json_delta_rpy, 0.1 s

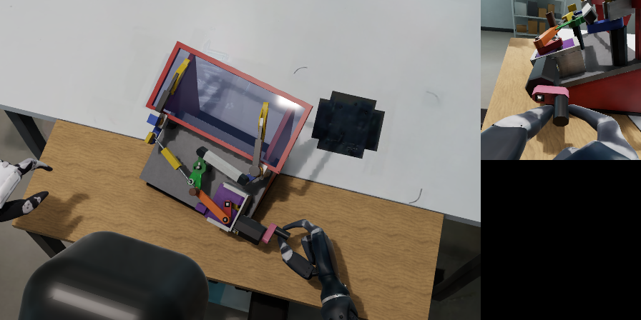R 395 -95 81, 21 94 -26, 97 -19 12, 14, tips 1 94 167, 1 132 180, -12 97 120, -32 101 120, -51 103 119. L 310 324 214, 53 -50 -69, 82 8 57, 37, tips -13 106 157, -14 164 162, 5 116 106, 20 117 104, 41 119 105. Camera -16 -147 1315, 39 13 -91, 31 -95 0

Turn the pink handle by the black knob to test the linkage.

{"right": {"position": {"x": -0.4, "y": -0.7, "z": 2.1}, "grip": 0.00}, "left": {"grip": 0.44}}
